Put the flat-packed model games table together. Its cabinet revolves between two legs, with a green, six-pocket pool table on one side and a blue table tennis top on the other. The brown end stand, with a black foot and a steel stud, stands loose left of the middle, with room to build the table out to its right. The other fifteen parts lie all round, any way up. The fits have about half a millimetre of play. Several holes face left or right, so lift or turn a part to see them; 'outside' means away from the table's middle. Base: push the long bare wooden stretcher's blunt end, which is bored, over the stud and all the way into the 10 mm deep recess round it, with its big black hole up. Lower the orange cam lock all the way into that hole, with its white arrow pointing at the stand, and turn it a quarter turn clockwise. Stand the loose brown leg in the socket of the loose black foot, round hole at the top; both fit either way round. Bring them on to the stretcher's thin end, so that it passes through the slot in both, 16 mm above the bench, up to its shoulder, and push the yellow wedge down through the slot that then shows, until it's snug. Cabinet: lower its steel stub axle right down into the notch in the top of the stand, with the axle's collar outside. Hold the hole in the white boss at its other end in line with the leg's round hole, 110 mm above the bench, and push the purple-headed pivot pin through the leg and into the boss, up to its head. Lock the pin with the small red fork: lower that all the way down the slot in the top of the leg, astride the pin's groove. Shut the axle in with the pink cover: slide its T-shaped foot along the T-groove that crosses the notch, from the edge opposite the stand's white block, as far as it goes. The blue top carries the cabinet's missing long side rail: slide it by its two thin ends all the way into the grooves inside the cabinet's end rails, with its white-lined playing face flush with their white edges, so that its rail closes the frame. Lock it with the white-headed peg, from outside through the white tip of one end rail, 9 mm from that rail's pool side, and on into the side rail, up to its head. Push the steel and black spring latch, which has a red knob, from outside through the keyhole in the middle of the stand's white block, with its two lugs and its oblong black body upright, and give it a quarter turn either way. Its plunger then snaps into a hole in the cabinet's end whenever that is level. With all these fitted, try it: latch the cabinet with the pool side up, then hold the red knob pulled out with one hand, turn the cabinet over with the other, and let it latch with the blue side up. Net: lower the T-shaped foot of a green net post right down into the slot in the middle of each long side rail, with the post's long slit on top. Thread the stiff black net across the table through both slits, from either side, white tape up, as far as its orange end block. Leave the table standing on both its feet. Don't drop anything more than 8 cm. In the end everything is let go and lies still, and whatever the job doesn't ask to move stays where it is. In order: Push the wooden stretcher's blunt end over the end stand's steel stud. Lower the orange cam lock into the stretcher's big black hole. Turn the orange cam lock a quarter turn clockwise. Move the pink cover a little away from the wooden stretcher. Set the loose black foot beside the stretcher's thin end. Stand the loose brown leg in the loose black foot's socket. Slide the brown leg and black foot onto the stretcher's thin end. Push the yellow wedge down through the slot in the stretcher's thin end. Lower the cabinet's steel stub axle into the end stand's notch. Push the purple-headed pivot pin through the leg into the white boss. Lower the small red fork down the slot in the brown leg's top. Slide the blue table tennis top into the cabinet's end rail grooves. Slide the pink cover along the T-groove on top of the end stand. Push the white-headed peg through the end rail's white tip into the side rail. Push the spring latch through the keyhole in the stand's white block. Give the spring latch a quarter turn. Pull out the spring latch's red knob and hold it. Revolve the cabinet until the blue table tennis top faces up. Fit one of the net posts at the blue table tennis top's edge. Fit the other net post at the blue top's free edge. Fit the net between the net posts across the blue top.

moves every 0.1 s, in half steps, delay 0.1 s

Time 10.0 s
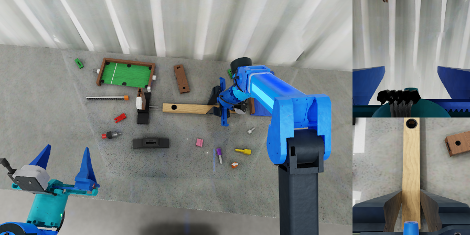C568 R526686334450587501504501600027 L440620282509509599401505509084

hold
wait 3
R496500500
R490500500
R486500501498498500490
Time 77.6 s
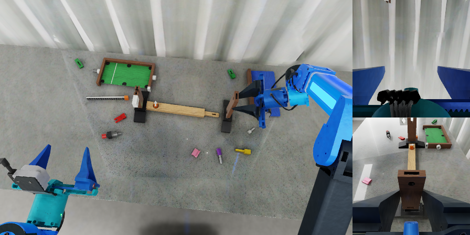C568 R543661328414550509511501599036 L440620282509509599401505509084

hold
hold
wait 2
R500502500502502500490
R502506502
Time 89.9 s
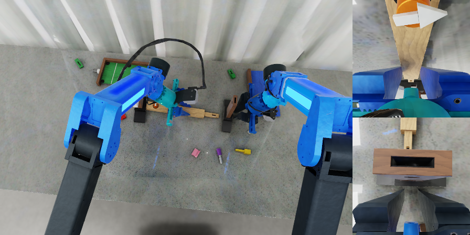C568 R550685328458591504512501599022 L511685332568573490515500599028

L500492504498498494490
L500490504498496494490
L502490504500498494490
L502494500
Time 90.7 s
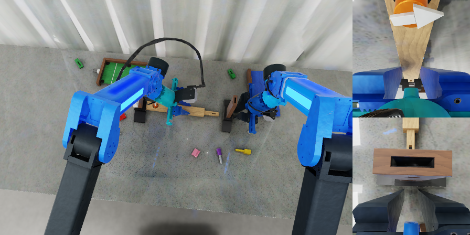C568 R550685328458591504512501599022 L510685333569572491513500599028

L502496500
hold
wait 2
L500496500500498498490
L500496502
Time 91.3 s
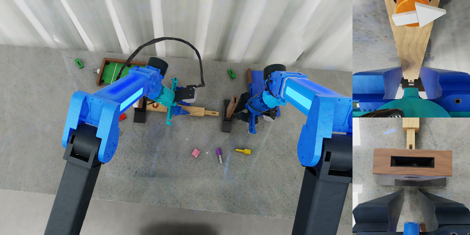C568 R550685328458591504512501599022 L510684333570571491513500599028

L500496502
hold
hold
hold
L500498502
L500500502
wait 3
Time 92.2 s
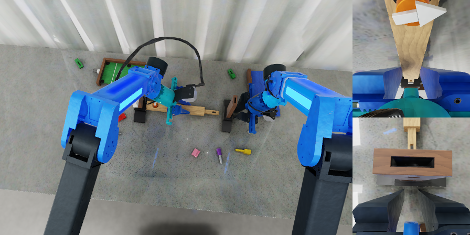C568 R550685328458591504512501599022 L510684333570570492512500599028

hold
R496500500
R492500502
R488500503
R486500503
R488500503
R486498503
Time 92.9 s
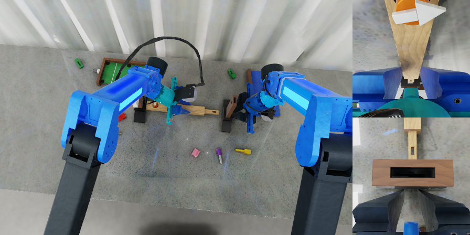C568 R548686328458591504512501599022 L510684333570570492512500599028

R486498503
R484498503
R484498503
R484498503
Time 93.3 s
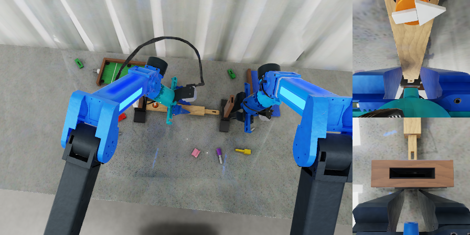C568 R546686329459591504512501599022 L510684333570570492512500599028

R486500503
R486500503
R486498503
R484498501
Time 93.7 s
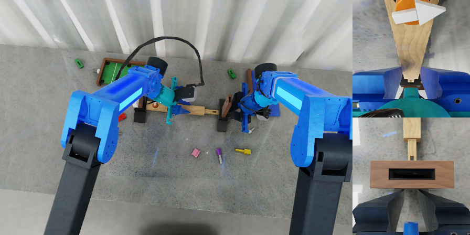C568 R544686329459591504512501599022 L510684333570570492512500599028

R482500501
R482498503
R486498501
R490498500
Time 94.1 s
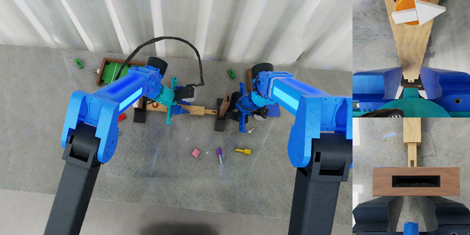C568 R543686329459591504512501599022 L510684333570571492512500599028

R494498502
R496498502
R496498502
R496498502
R496498502
R496498500
hold
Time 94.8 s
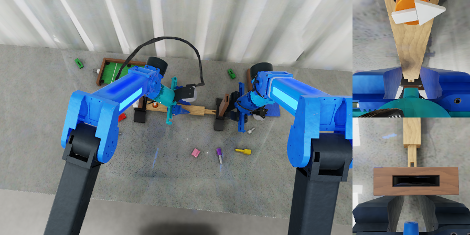C568 R542686329459591504512501599022 L510684333570571492512500599028

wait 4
R492500500
R484500503
R478500503
R476500503
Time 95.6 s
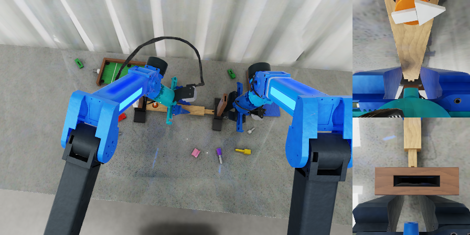C568 R539686329458591504512501599022 L510684333570571492512500599028

R478500505
R480500505
R482500505
R484502505
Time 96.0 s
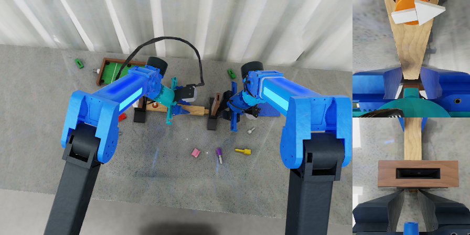C568 R535685330458591504512501599022 L510684333570571492512500599028

R488502505
R488502503
R488502503
R488502503
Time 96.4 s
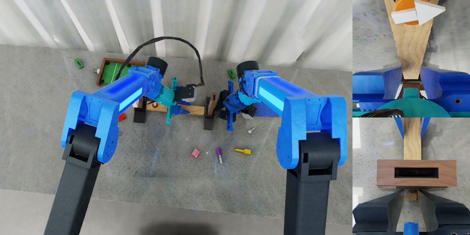C568 R532685330458591504512501599022 L510684333570571492512500599028

R494502502
R498502502
R498502502
R498502502
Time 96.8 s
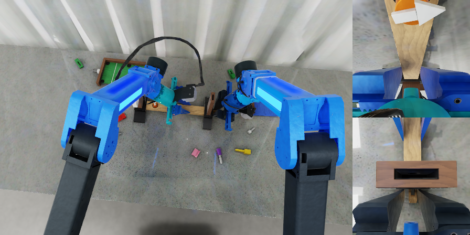C568 R532686330459591504512501599022 L510684333570571492512500599028

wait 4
R504500500 L502500500500500498514
R510500500 L502498500500500498510
R512500497 L500500500500500500506
R510500498 L496504502
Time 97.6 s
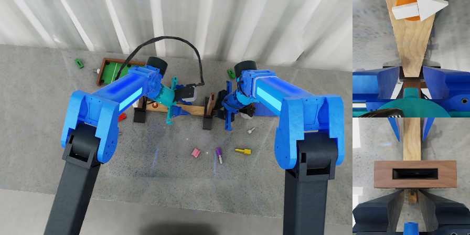C568 R532686330459591504512501599022 L511683333571569491512501599038

R508500498 L496504502
R508500498 L496504502
R508500498 L498504502
R508500498 L498504500
R506500500
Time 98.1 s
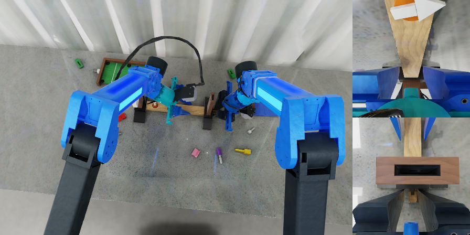C568 R532686330458591504511501599022 L511683333571570491512500599038

hold
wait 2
R510480498 L486488501
R518460497 L472474501
R535450474500502502500 L454452508504496504500
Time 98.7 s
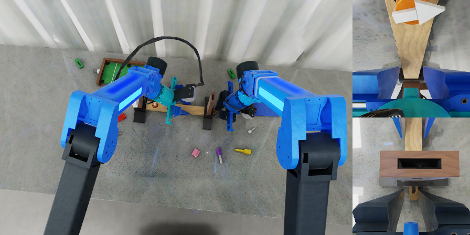C568 R534683330458591504512501599022 L508683333570571491512501599038

R546454450500502504500 L447436514508492508500
R561464421502504506500 L433422517515486515500
R570468407504504508500 L419416514519482521500
R572488407506504508500 L410412508521478525500
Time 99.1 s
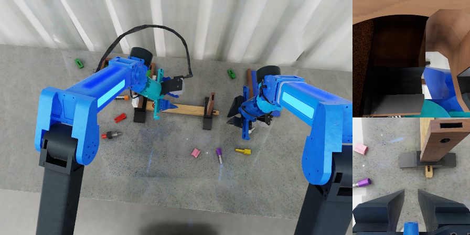C568 R545675315456590504515502599022 L495669335564577501504495600038

R572506411506502508500 L406412504521476525500
R559520425504500506500 L404418494521474525500
R545524440506500504500 L401422486521474525500
R534520458506500504500 L399424476521472527500
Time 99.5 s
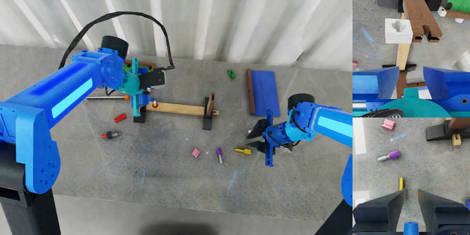C568 R557678300452588506518503598022 L479656334551584518492483598038

R527518467506500504500 L399426470521472527500
R515508485 L400432462519470525500
R504502498 L400438456519470525500
R498498506 L404448450519470523500
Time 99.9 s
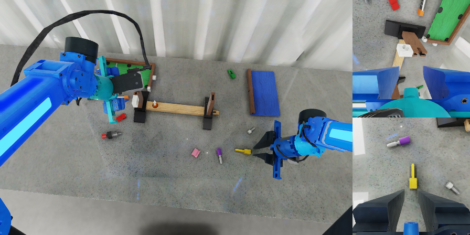C568 R561681294451587509518501598022 L458641325528588538478468592038

R498498504 L410452450519470523500
R498498502 L426462455517474519500
R498498502 L438468463515478515500
L453476470513482511500
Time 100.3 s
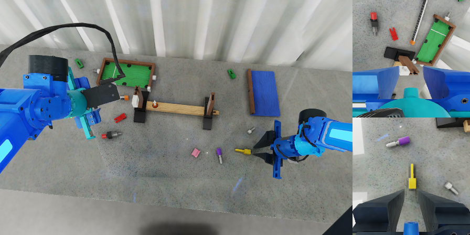C568 R561681294451587509518500598022 L444635316511587548470457585038

L461478476510484510500
L479484489508490506500
L492488498506496502500
L498492502
